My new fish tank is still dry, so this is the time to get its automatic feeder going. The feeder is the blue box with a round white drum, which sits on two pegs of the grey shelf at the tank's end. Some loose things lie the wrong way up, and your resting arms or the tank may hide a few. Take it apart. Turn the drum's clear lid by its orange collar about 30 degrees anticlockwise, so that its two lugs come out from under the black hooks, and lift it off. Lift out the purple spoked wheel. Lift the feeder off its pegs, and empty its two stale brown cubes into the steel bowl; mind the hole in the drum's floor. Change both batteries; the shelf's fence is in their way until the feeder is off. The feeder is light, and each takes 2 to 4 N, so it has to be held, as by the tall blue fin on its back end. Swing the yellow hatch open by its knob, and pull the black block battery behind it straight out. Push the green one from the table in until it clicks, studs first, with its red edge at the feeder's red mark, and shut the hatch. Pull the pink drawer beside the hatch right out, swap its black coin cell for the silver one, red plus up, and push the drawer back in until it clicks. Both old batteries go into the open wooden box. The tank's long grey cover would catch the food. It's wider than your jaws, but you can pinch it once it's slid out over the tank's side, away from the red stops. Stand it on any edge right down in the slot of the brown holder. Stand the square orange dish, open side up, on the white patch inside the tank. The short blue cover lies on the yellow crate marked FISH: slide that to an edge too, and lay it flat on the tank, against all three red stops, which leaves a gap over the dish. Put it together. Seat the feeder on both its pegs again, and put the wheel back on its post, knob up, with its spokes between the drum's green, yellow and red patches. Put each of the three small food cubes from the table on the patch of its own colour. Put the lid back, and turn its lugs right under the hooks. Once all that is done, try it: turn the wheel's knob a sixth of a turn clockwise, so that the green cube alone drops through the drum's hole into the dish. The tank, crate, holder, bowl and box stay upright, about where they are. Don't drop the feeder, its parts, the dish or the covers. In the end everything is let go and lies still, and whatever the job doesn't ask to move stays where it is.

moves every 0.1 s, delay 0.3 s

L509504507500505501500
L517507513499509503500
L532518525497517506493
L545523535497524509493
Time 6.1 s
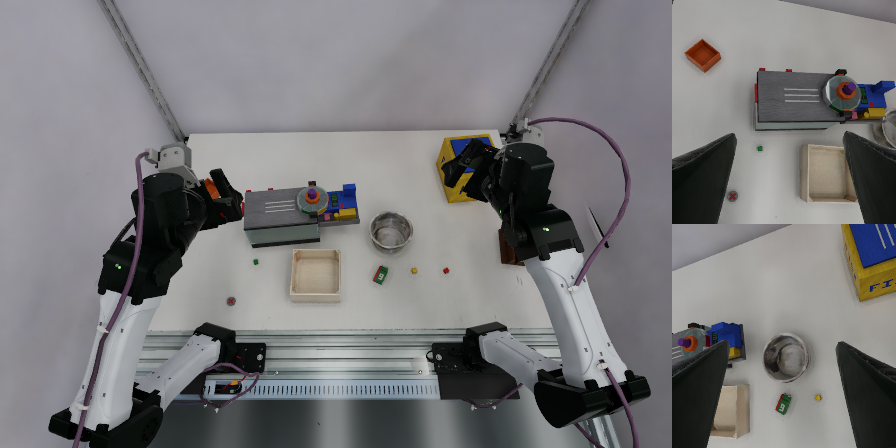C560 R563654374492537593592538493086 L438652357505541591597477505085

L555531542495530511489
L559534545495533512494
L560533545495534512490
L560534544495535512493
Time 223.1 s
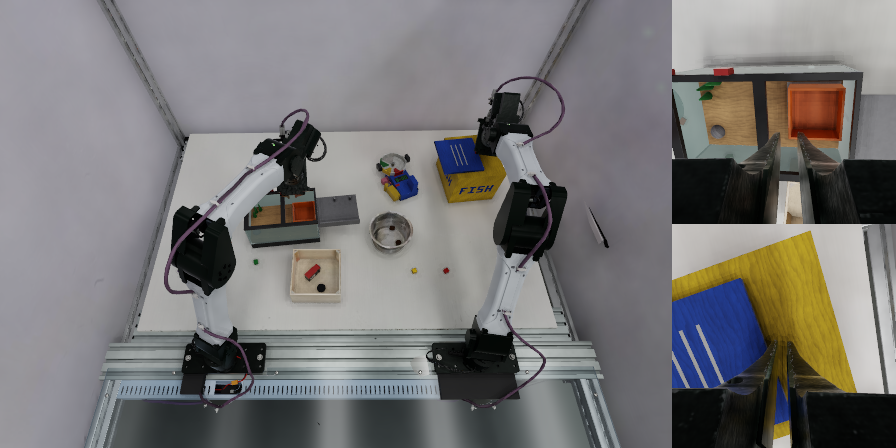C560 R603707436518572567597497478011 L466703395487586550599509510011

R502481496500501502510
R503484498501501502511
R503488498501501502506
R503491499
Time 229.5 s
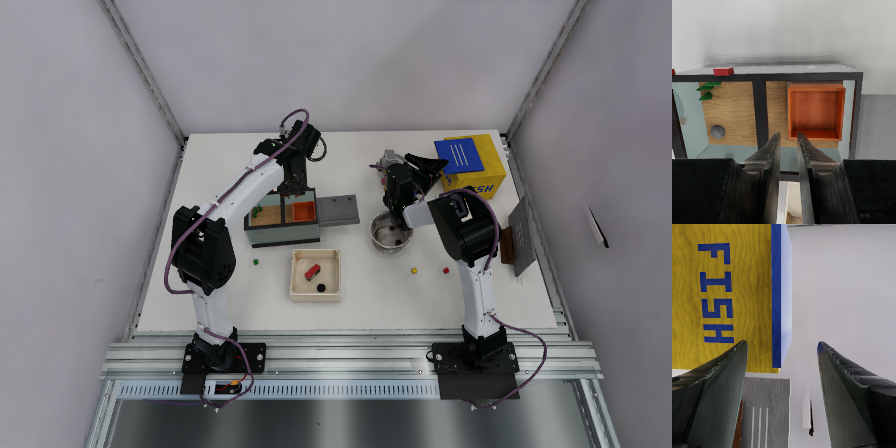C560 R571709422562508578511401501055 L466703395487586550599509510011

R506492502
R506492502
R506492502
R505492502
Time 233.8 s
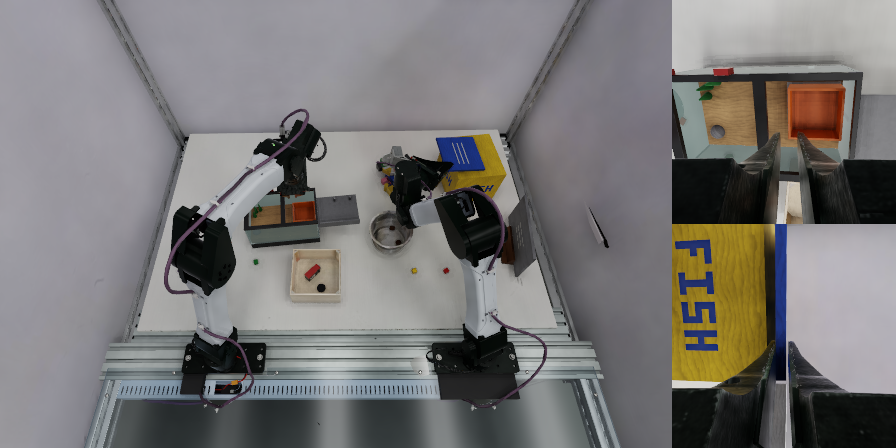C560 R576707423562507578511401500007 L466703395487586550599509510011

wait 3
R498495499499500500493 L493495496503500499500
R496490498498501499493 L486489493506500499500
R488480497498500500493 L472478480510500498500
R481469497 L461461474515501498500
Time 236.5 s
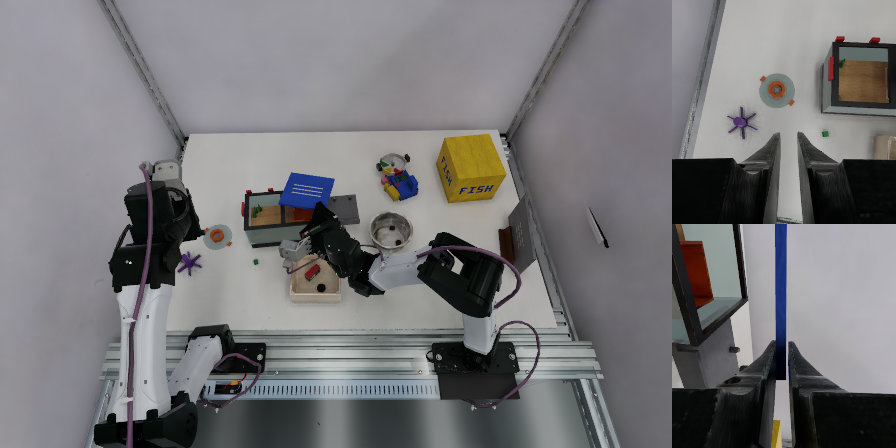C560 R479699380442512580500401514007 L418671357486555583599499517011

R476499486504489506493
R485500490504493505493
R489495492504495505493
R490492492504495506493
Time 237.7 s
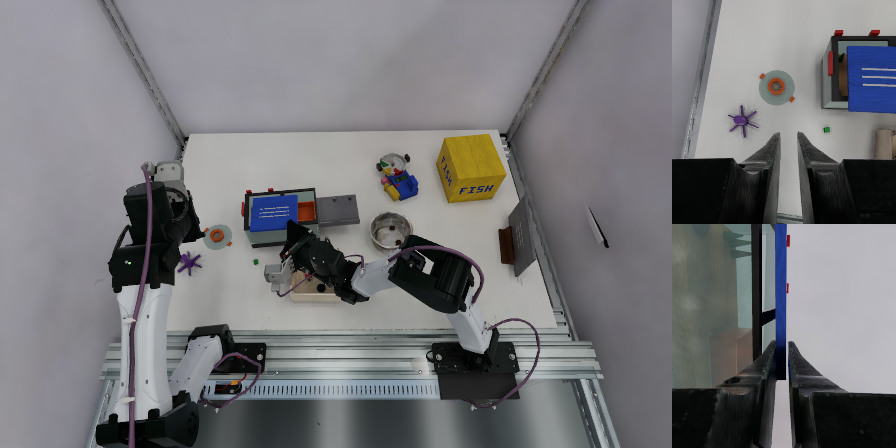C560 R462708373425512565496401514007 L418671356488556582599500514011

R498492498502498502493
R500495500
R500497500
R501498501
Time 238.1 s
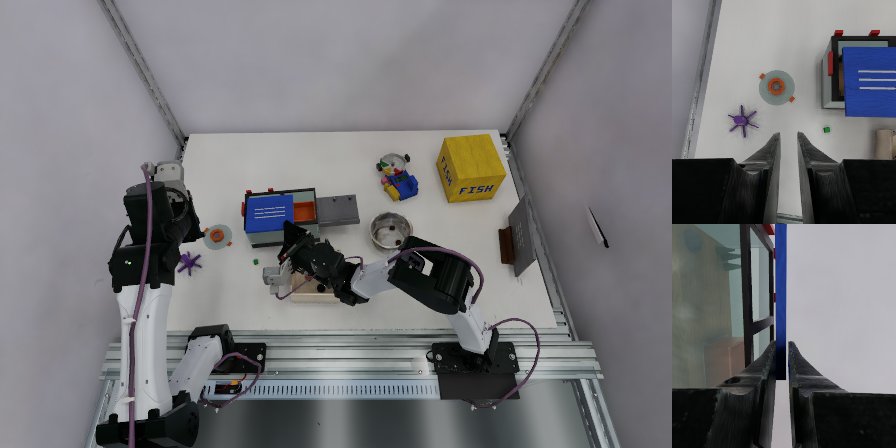C560 R460706371422508562499401512007 L418671356488556582599500514011

hold
hold
hold
hold
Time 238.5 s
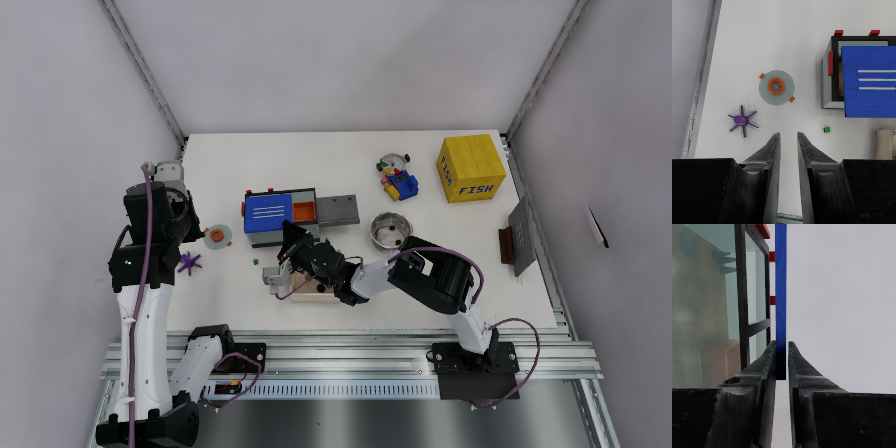C560 R460705371422507562500401511007 L418671356488556582599500514011

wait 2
R500503500
R498507499500501500493
R498507499
R498510499
R497513498
R497516498
R497519498
R497519499499501498493
R498516499
R498513499
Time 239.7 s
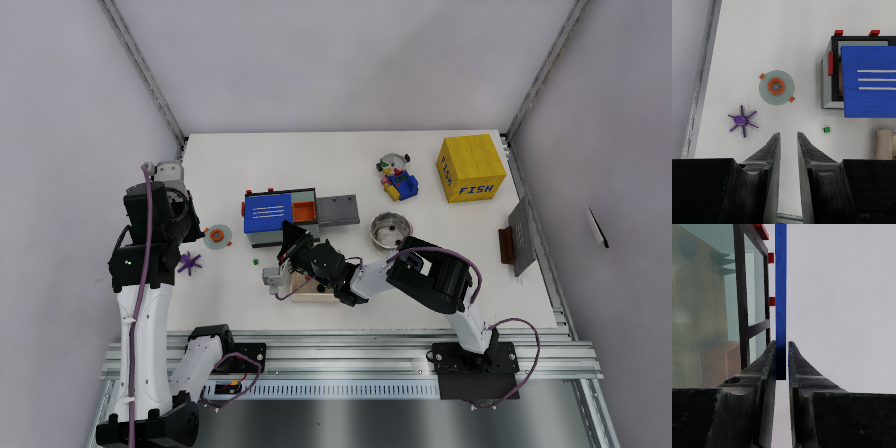C560 R460705371421506562501401511007 L418671356488556582599500514011

R498510499
R498510499
R498510499
R499510499
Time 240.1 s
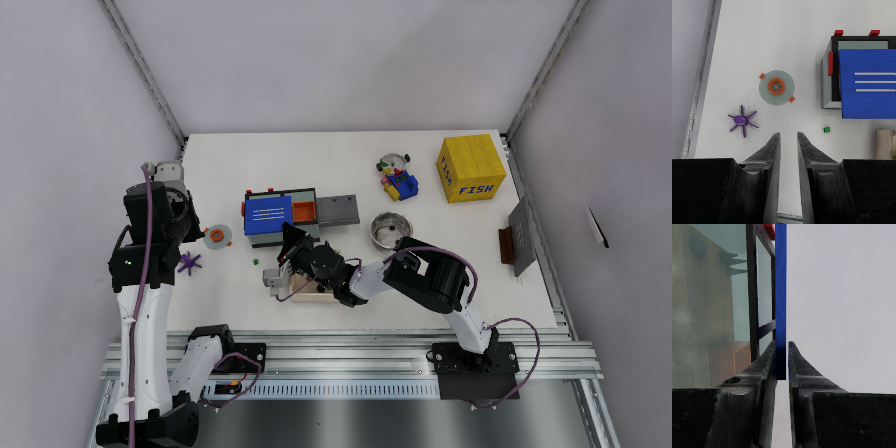C560 R460707371421507561500401511007 L418671356488556582599500514011

R499509499
R500505501
hold
hold
hold
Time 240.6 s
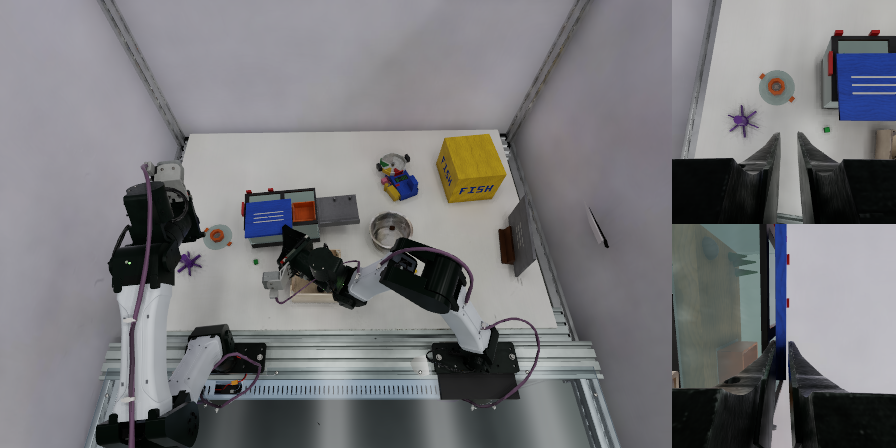C560 R459710370422508562499401511007 L418671356488556582599500514011

hold
hold
R497501500
R494502500
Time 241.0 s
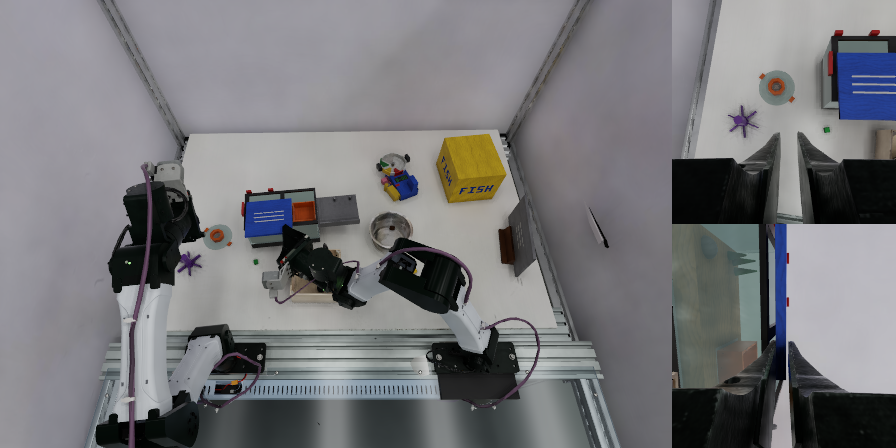C560 R459710370422508562499401511007 L418671356488556582599500514011

R492502499
R492502498
R494502497500499499540
R497502498500499499540
R498503498499499498540
R499505498499499498516
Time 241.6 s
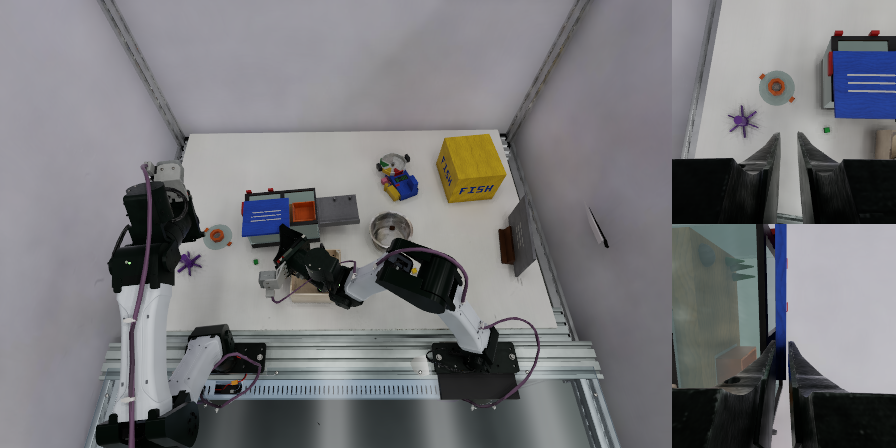C560 R457709371422507563500401511010 L418671356488556582599500514011

R499506498499499497512
R499506498499499497506
R499506498499499497500
R500506498499499497500
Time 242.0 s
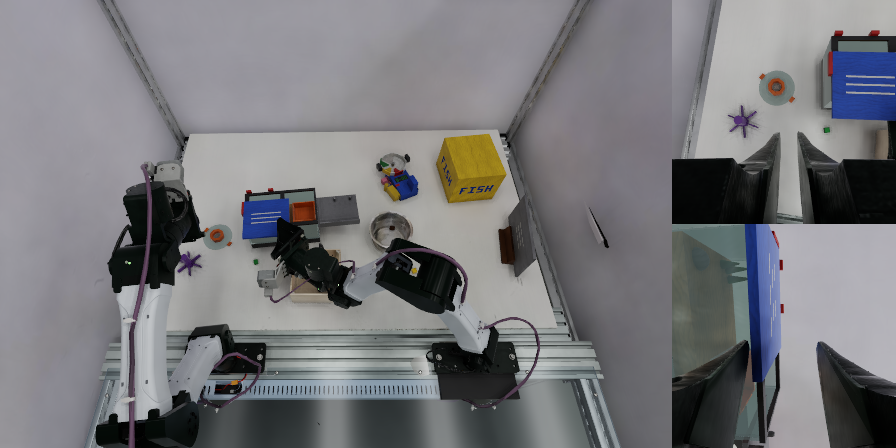C560 R457708371422505563501401510056 L418671356488556582599500514011

R500506498
R500506498
R500504499
R500503499
hold
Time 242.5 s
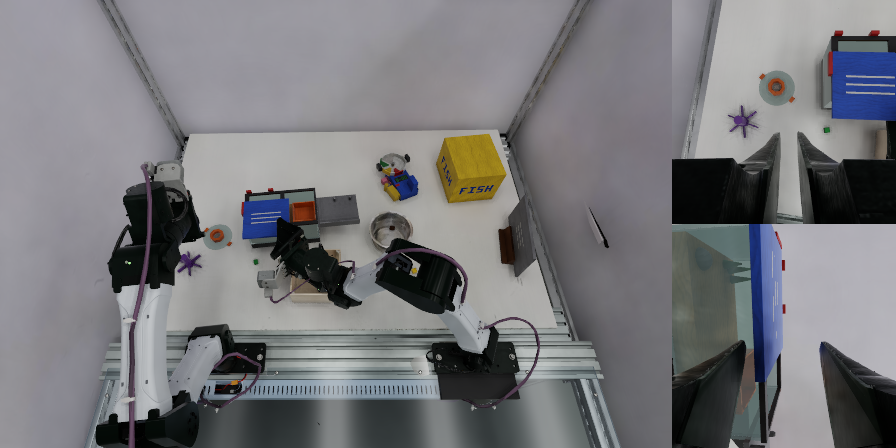C560 R457709370422506563500401511059 L418671356488556582599500514011

R505500491500501501500
R509498483
R515498473
R520491468
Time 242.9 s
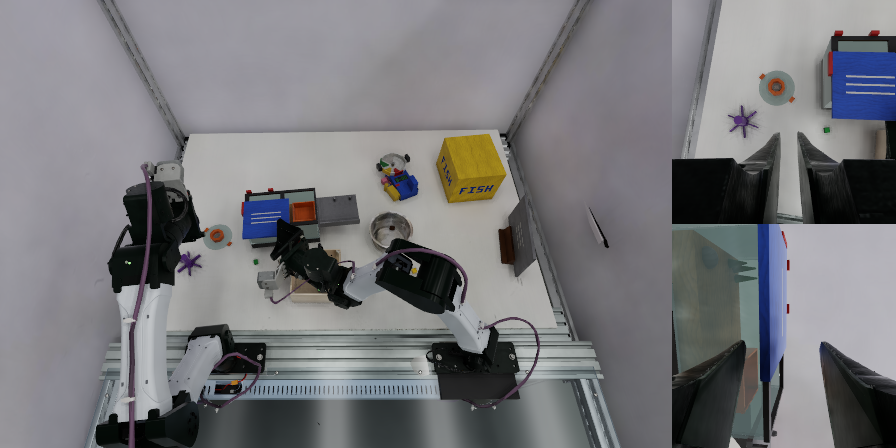C560 R457710370422508562499401511059 L418671356488556582599500514011

R528470470500503506500 L506507501499500498500
R535455473499503509500 L512514502498500497500
R547450496493507517500 L526529503495501494500
R556456518486511523500 L538546504492502492500
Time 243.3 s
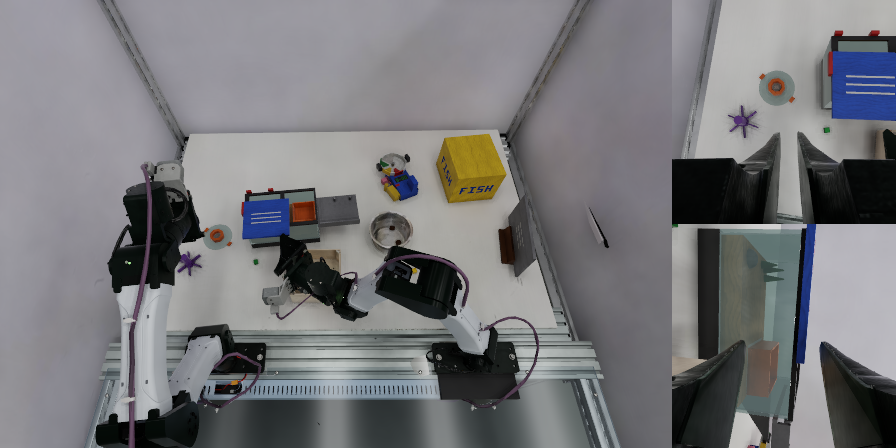C560 R460716361421514560492401513059 L418671356488556582599500514011

R563470537479514526500 L545561501490501493500
R569481549475516526500 L546565498491498494500
R570485550473515527500 L543563495495496497500
R567486546473513529500 L538560494498493499500
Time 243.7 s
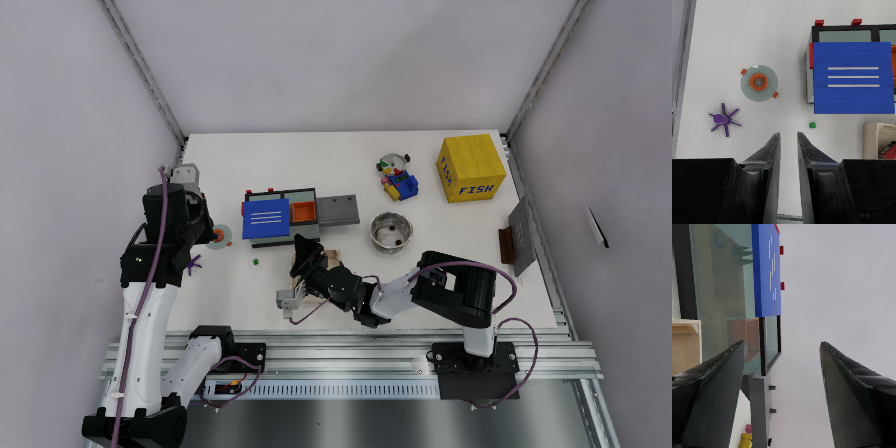C560 R472703358422508562504402518059 L427678357495559580600497509011

R564491544472511530500 L527549494502492500508
R563497543472511530500 L519538496505491501508
R562507542472510530495 L512528498508490501523
R562513541472510530495 L510524498509490501518
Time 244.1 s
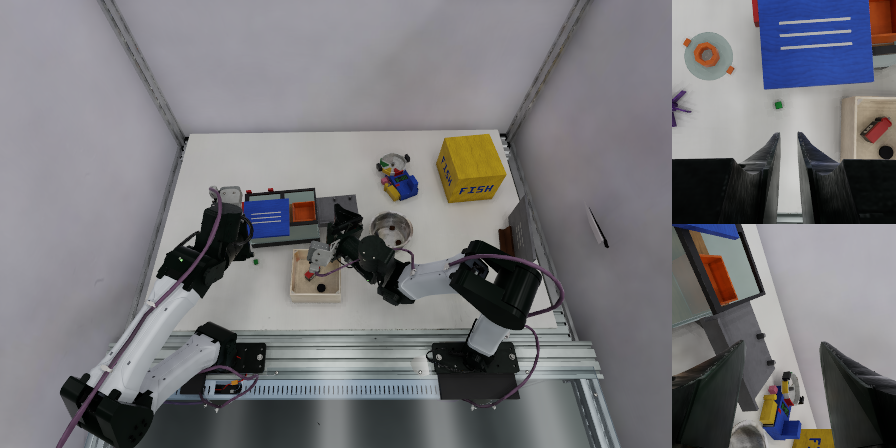C560 R494697375434505575533412535059 L443697354500566575600496503012

R560520540473509530494 L510523499509493501529
R558523540473509530500 L508523500509494501518
R555527540475509530494 L503519506506495501523
R552532542475510529495 L500515511504496501513
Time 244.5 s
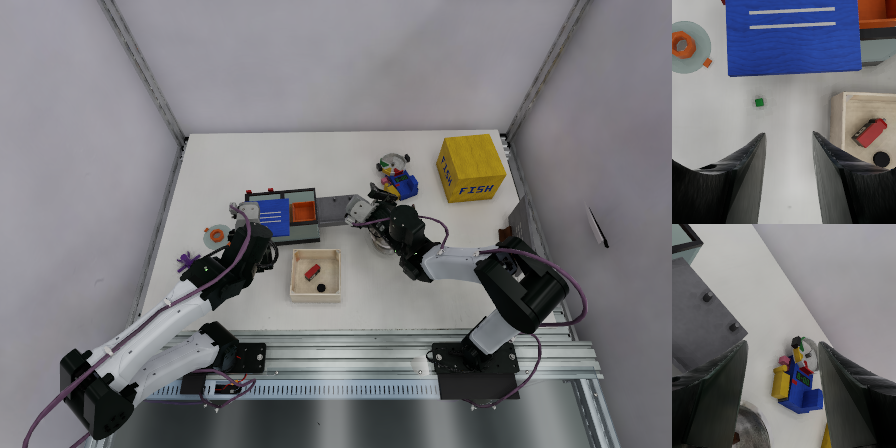C560 R515697392445508583560434546055 L450706353498562578600497506037

R551536542475510529493 L496511514502496501509
R552535542476510529496 L493511513501497502500
R547528539480510526495 L492512508499499504500
R542524536484509523500 L493514504498500505500
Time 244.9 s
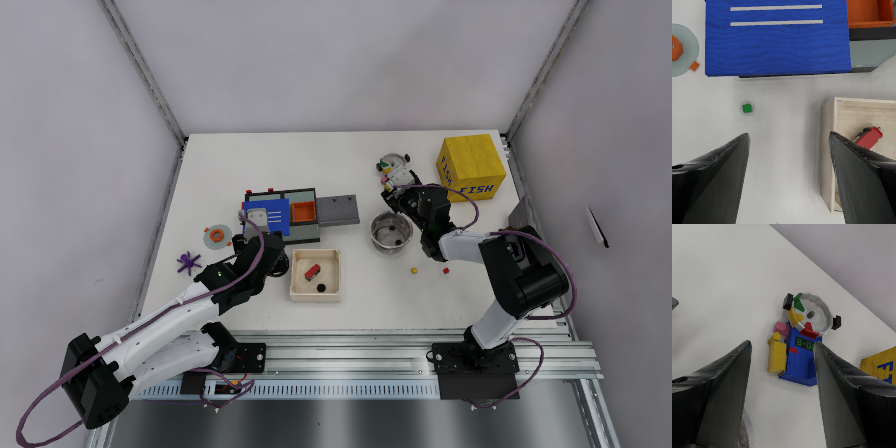C560 R535705406455516588580463547049 L453709355496558582600496508063

R524521526490506517500 L495514500497501505500
R512520520494503512500 L496514497497502504500
R503518512497501507500 L496513496497502503500
R501512510500501505500 L496513495497502503500
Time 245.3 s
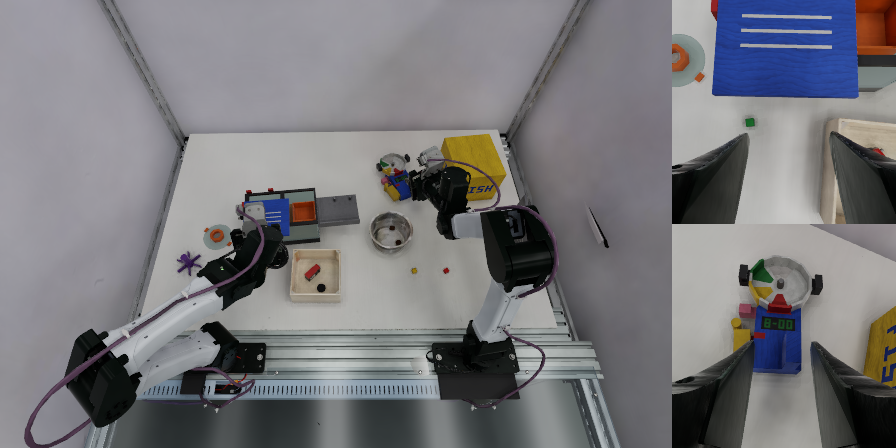C560 R552715420463524590591490540044 L451709359493556583599495511063

R500504509502501504500 L496513494497501503500
R500499509503501504500 L496513494497501503500
R501494509504501503500 L497511494497501503500
R502491508504501503500 L498507496498501502500
